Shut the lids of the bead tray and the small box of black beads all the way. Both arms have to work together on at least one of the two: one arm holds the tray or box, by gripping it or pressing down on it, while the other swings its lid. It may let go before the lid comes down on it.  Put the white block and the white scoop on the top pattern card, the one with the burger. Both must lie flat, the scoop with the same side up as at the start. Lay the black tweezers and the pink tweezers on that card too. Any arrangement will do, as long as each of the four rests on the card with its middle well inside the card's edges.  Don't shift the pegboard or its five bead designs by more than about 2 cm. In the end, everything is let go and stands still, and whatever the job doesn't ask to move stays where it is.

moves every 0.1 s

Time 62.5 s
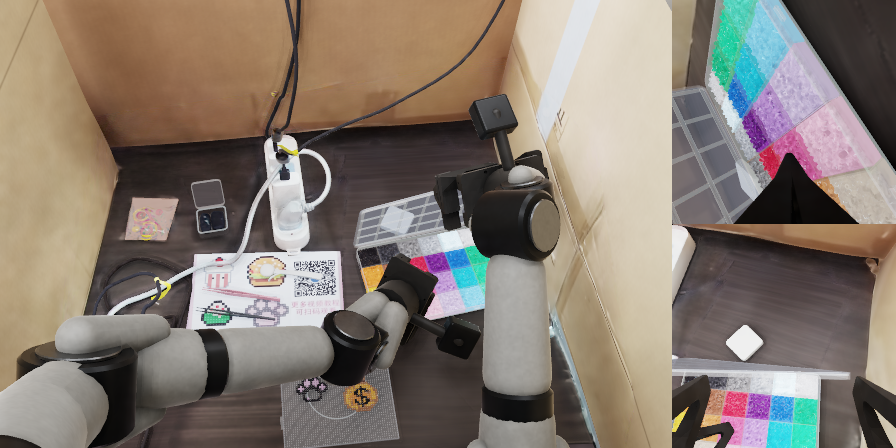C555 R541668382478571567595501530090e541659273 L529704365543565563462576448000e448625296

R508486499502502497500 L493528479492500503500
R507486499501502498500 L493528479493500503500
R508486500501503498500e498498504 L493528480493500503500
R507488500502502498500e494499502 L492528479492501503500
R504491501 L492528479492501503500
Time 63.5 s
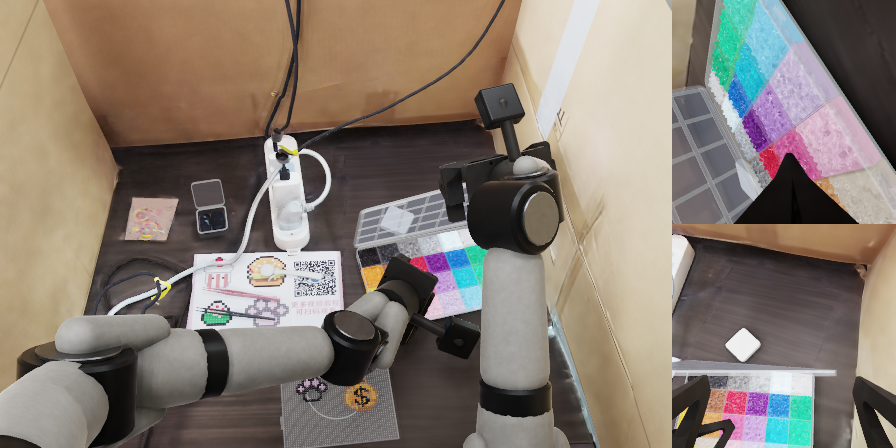C555 R542663381479570568596500529090e541658275 L529704365542565563462576448000e448625296

R503498500 L493528480492501503500
R503499500 L492528479492501503500
R502500500 L492528479492501503500
L493528479493500503500
R498501504499499498487 L492528479492500503500
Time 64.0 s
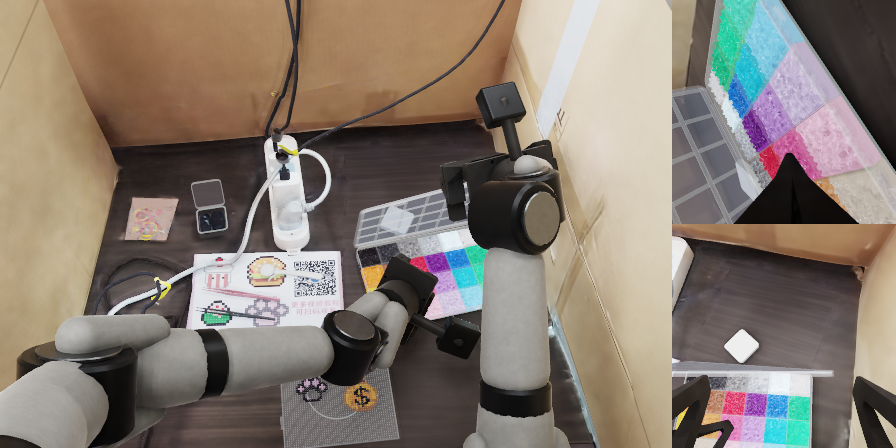C555 R542663381480570568596500528087e541658275 L529704365542565563462576448000e448625296

R495502508499497496487 L492528479492500503500
R490503514498495494472 L492528480492501503500
R485503518498494493480 L493528479492501503500
R485502519498494493467e492490514 L498517487492498503500
R486501518499494493480e490490513 L503505495492496503500
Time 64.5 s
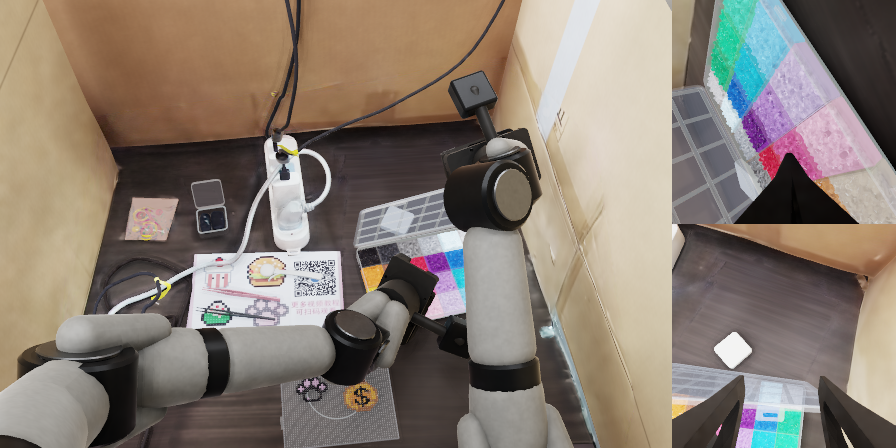C555 R539665388484574565593489536039e541655279 L529704365541566563462575445000e448624296

R486500513499495497489 L505502496493496502500
R487503512499495496480 L497490493496499501500
R487507514498494494480 L489477490
R489505511498495495488 L487479496
R493505506499496497488 L476480506500500502500
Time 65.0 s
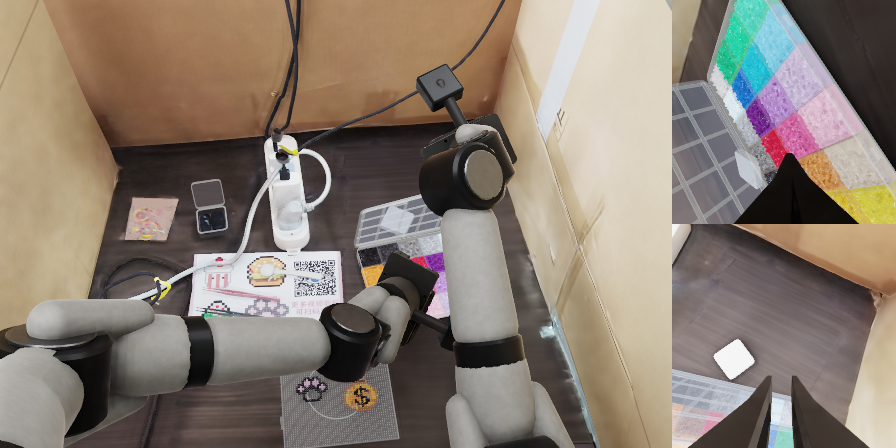C555 R534668393484577561588483544008e540652283 L526698361539571559462570440000e443619296

R497509504499496496488 L471481502497501503500
R497517502498496495500 L466478502496502504500
R497512501499497497500 L478483504498502503500
R500506493499499500500 L477491507495504504500
R502504486498500502500 L472496508490506506500
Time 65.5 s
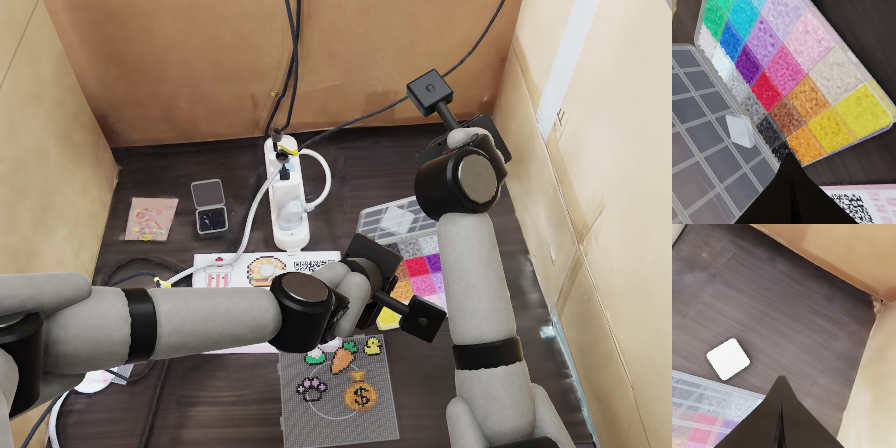C555 R533671393485578561585479548000e541652282 L514693361537579549454561436000e434608296

R502505483497500503500 L468493513491505507500
R504509478494500505500 L462491521493503508500
R505511472492500508500 L466494515490505508500
R506511473492500508500 L471494513491505507500
R506515474492500508500 L469493515492504507500
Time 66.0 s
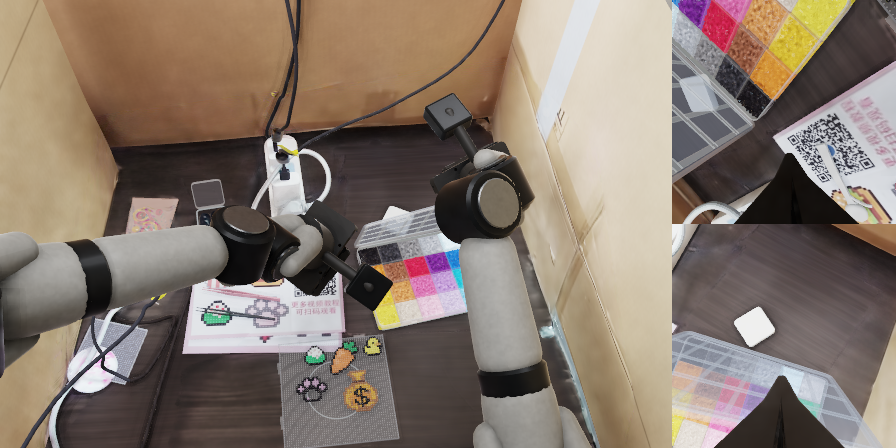C555 R535674382477581553586492550000e547656278 L497691366529591531441542431000e432600296

R505518473491500509500 L468494514490505507500
R504518475492500509500 L471494513491505507500
R504520479492499509500 L472493515493504506514
R502522480492499509500 L473494514492504506506
R502523480492499509500 L472494514491503506505
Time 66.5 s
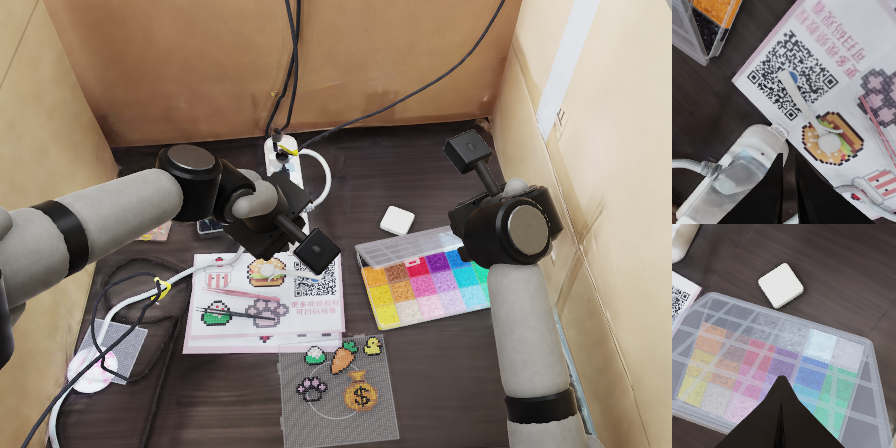C555 R537682372465583542585510551000e552658272 L480690372519597513433523429005e433597297

R501523483493499506500 L469495516494497505509
R501522487493498503500 L471496517497491502514
R499520489494498502500e512499497 L474496515498490501509
R500525491493498501500e512498499 L476497513500486500515
R504528492493499499500 L480497513502483498514
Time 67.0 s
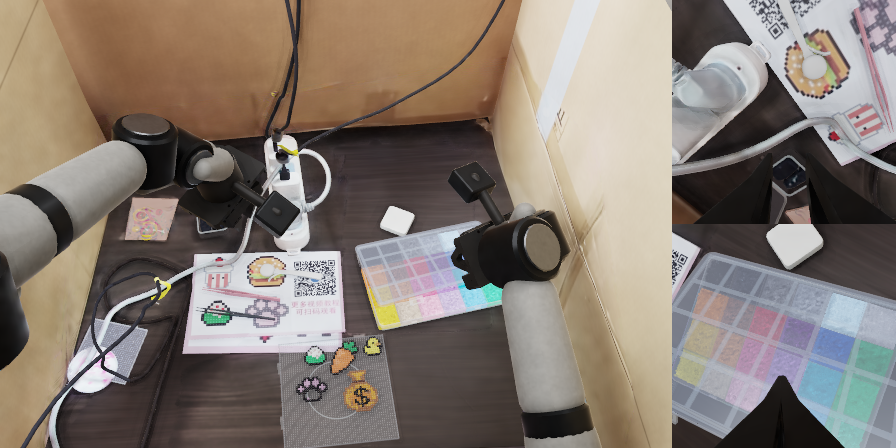C555 R538693366460586533584519551000e555660269 L465688380513598512447517417024e434597298

R500526495495499500500 L482496514505481497520
R498520498 L480497514506481497513
R497518497 L483497512506481497519
R497518496 L486497511506481497513
R498513496e501502497 L487497510506482496519
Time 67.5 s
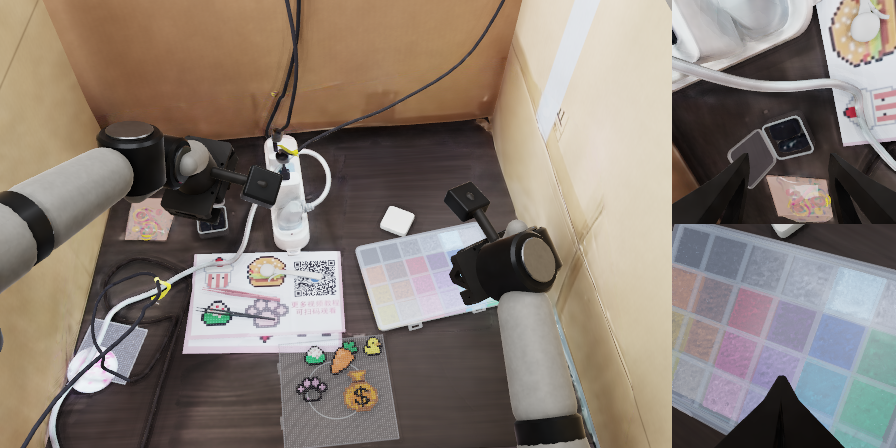C555 R538701366461587531583519552000e553661268 L457686386512596525478527406053e431597296

R498510496e503501497 L486497511506482496513
R500507495 L484498512506481497519
R501507495 L486497512507481497513
R500500497 L489499513507481497519
R500494499 L489502513506482497513
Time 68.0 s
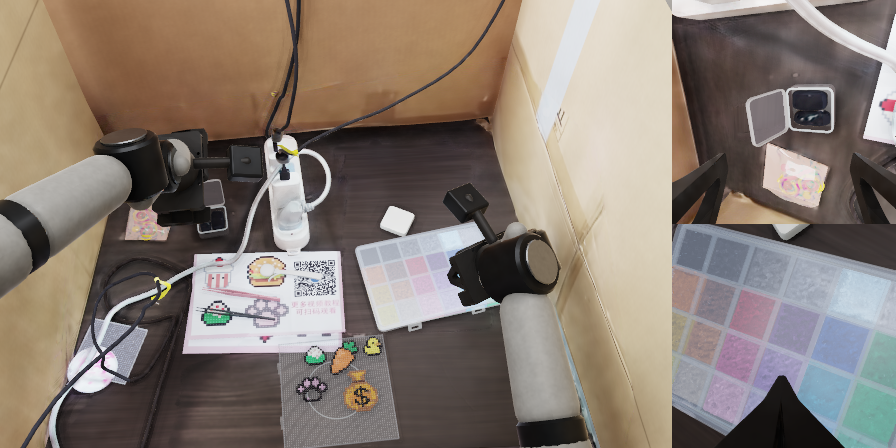C555 R538701365460586531583520552000e554661268 L449686391506593537512536408081e429599296

R500494500 L495503508504489498508
R499492500 L504506505502496499505
R498490500 L506507505502498499500
R499488501 L506507506
R500489501 L504506505
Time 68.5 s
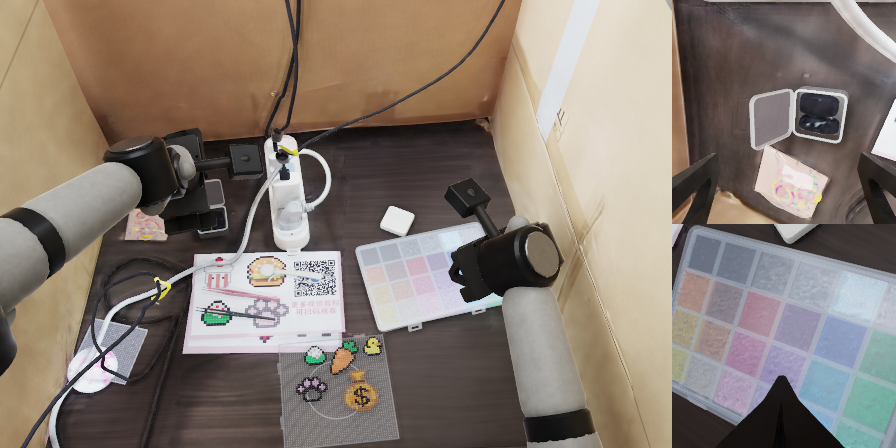C555 R538698365460587530583520552000e556659269 L449690392505592539520537409088e431602297

R500491500 L504505505502499500500
R500491500 L505504506
R499491500 L505505505502499500500
R499493501e509494504 L503504504
R500496501e507495503 L502501504
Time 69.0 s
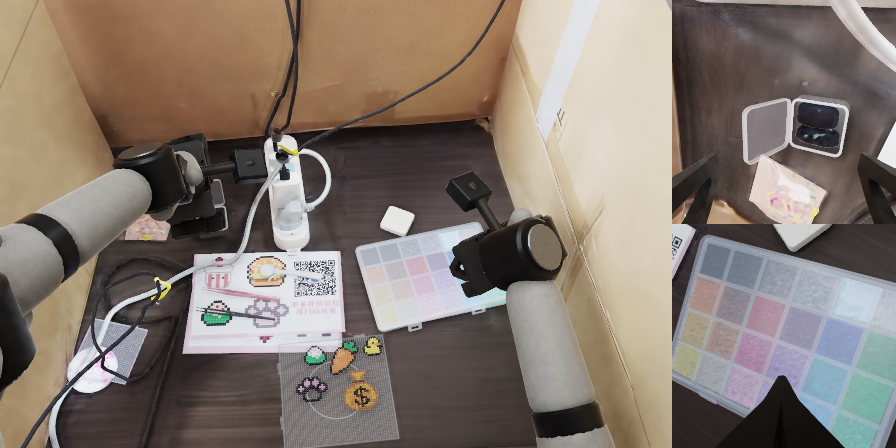C555 R538695365460587530583521552000e558658270 L450693393505592540522538410088e433604297

R501498500 L501498504
R499498500 L501497504
L501497504
L501497504
L501498503
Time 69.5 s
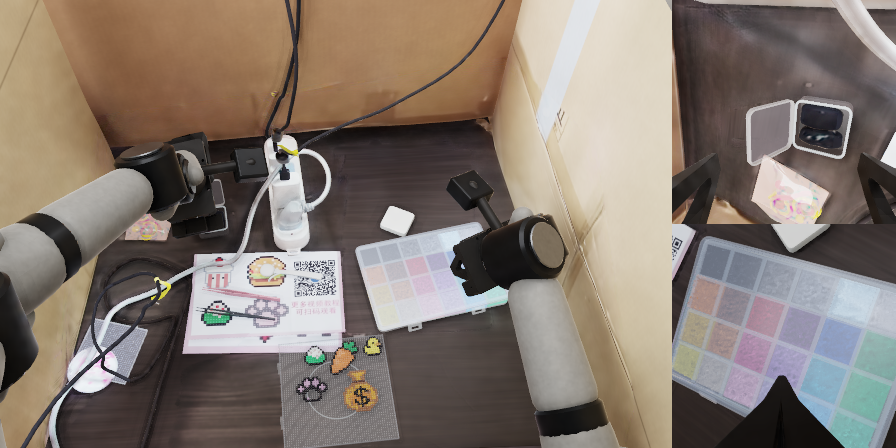C555 R538694365460587530583521552000e559658270 L450692394504591540522539410088e434604298

L501499502
hold
hold
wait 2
R495499507501495499500 L501507501
R491497515503491499500 L501514501
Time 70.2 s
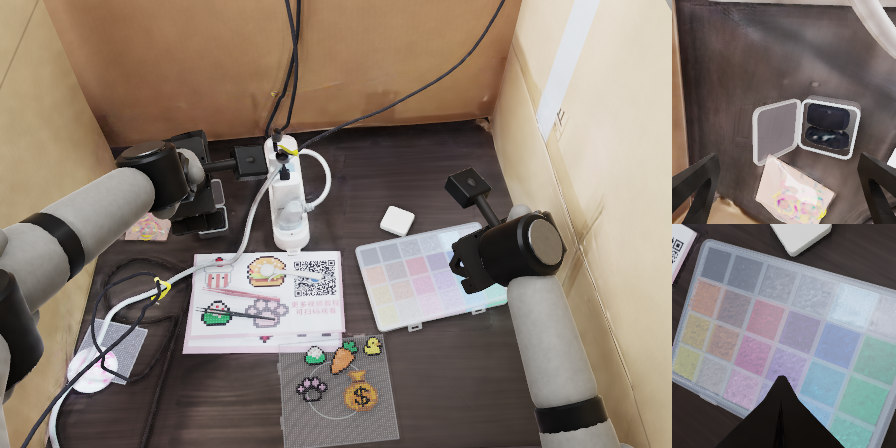C555 R537694367460587529582519554000e559657271 L449693395503591541522540411088e435605298

R486494526505486498514 L503520499499501500500
R482493531506484499506 L505522498
R486493521505489500500 L505513499
R485495521505489499505 L504509499
R483500527506485498510e497484520 L502507500
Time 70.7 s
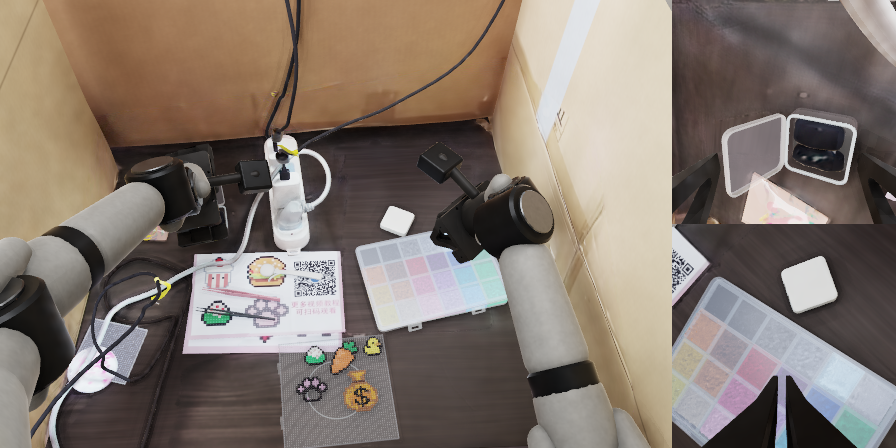C555 R531693378457586526567512573007e558652279 L450699395503591541521539411088e438609299

R479501532506483499527e495480525 L500506501
R482498532507484499522 L501506500
R483501529507485499533 L503503499500501499496
R483504527506486499523 L504502497
R486511521504490500520 L502503495501501500487
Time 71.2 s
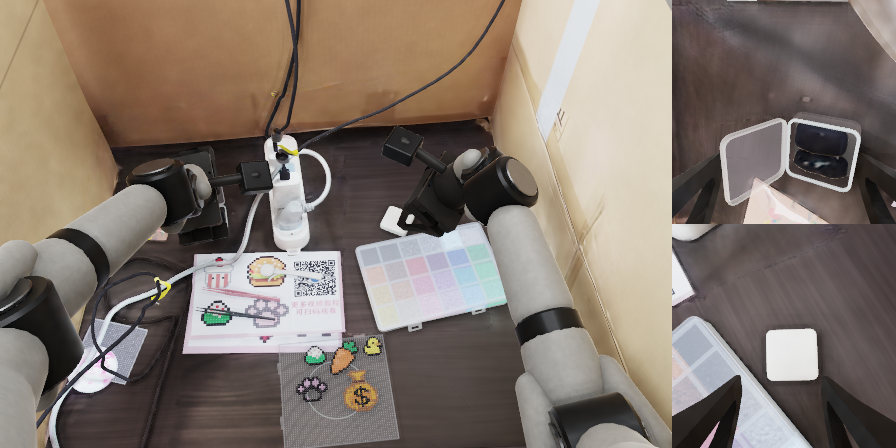C555 R524696390453586522546503589052e554642290 L451700395504591542520540411082e439610299

R488516517504494500510 L501504492502500500490
R492511509502497500505 L499505491502499500483
R494503503 L497505490501499500489
R497497503 L498505490501499500483
R497497503 L499505490501499500489
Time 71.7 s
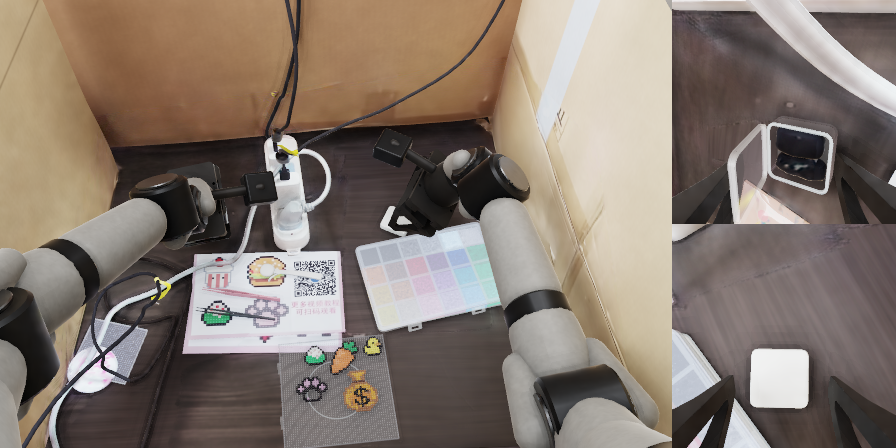C555 R522700393452585521543501590059e551638294 L452701393504589546520544413054e435610297

R497498502 L499506489501499500482
R498499501 L499506489501499500489
R498500501 L499506490501499501483
L499506490501499501490
L500506490501499500486
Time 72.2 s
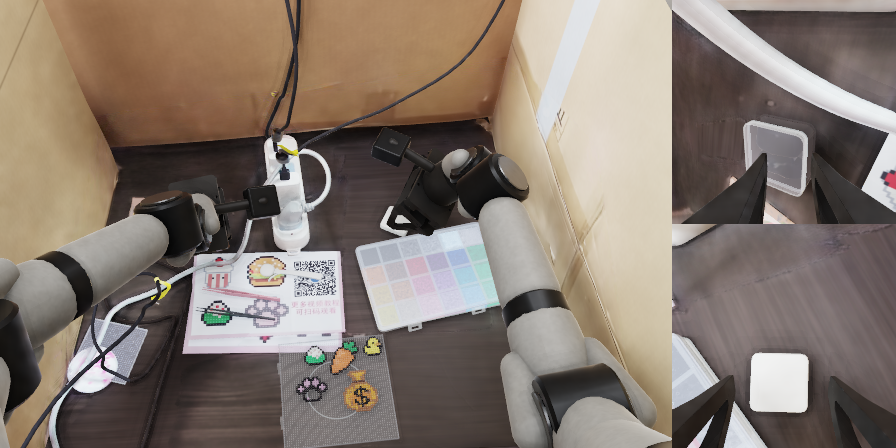C555 R521700394452585521542501591059e550638294 L453703389503587549520548415026e432611296

L499505491501499500493
L497506492500499500491
L498505493
L499506494
L499506494
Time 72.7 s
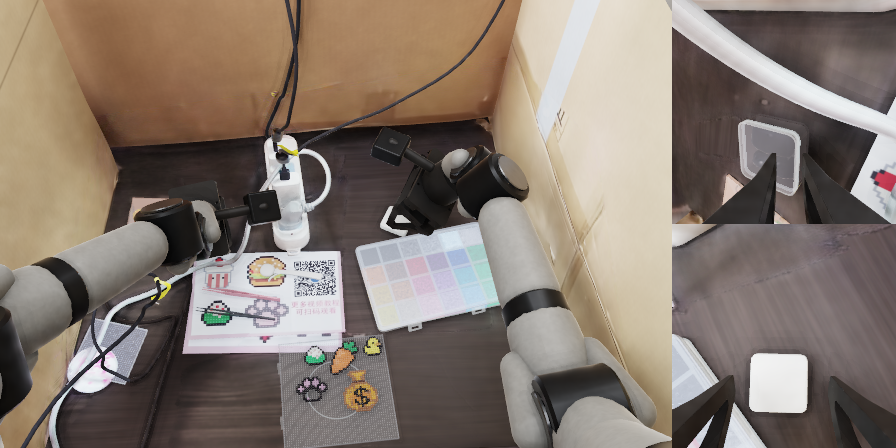C555 R521699394452585522542501591059e550638294 L453703388503586551521550416016e431611295

L499499496499500500506
L498493497499500500506
L498485496497500500500
L497479498497499500500
L498483499
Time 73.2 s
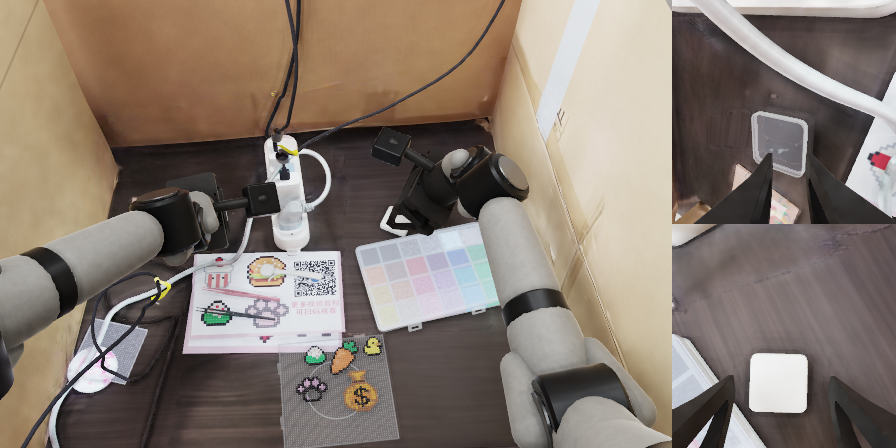C555 R521699394452585522542501591059e550638294 L453697388503587550521548415020e429607294

L498490497495500499500
L497494495491501498500
L498493496492501498500
L497490500494500499500
L499494498495500499500
